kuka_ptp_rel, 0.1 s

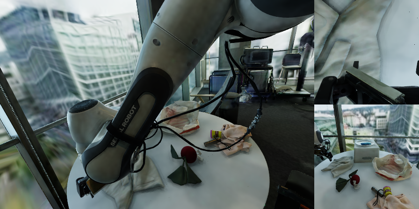R joints 29 45 8 -95 -22 151 40, 589 427 65, 21 6 -97, -22 97 1, 89. Camera 158 417 489, 80 -49 -34, -56 -82 -12

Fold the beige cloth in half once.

; hold
